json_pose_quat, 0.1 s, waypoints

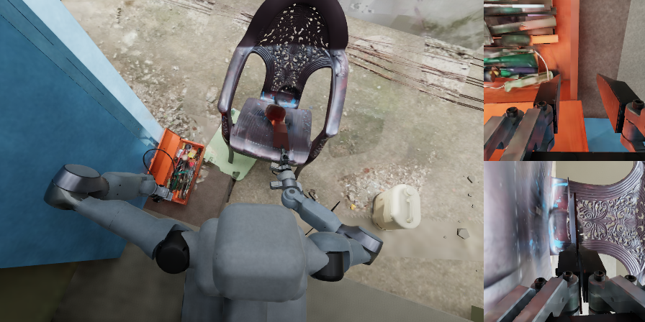R 508 -163 67, 98 11 -17, 17 3 99, 2. L 221 463 -49, -2 0 -100, -97 22 3, 33. Camera 55 28 1239, 29 2 -96, 5 -100 0
{"right": {"position": [0.508, -0.163, 0.067], "rotation": [0.431, 0.506, 0.574, 0.479], "gripper": 0.002}, "left": {"position": [0.221, 0.463, -0.049], "rotation": [0.009, 0.623, -0.782, -0.009], "gripper": 0.033}}

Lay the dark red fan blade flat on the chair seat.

{"right": {"position": [0.540, -0.154, 0.059], "rotation": [0.432, 0.524, 0.568, 0.465], "gripper": 0.000}, "left": {"rotation": [0.012, 0.623, -0.782, -0.013], "gripper": 0.034}}
